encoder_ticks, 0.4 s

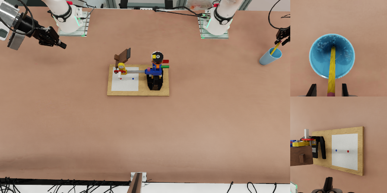R joints 45 -38 -38 -152 25 133 -3, 398 -350 337, 9 67 -73, -1 -74 -68, 0. L joints 56 -14 2 -160 -6 147 72, 215 836 146, 9 -3 -100, -18 -98 1, 40. Camera 840 27 936, -32 0 -95, -1 100 0
2565,1619,1616,313,2331,3563,2015,0,2684,1888,2065,224,1979,3722,2863,40

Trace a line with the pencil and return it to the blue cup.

2565,1619,1616,313,2331,3563,2015,0,2671,1898,2070,216,1957,3743,2868,40
